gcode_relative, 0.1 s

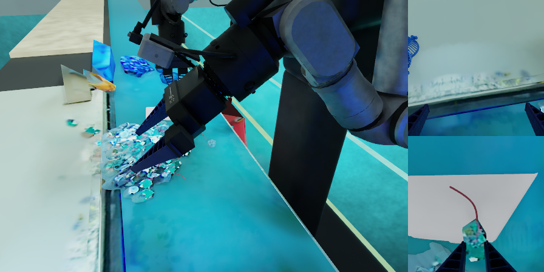R 274 -331 74, 3 17 -98, -99 13 -1, 20. L 438 234 237, 80 -9 -59, -14 -99 -5, 103. Camera 445 614 481, -24 -82 -52, -96 28 0

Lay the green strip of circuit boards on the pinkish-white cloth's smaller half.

T1 G91 G1 X-2.0 Y-2.4 Z-14.9 A0.0 B0.0 C0.8 S9.2
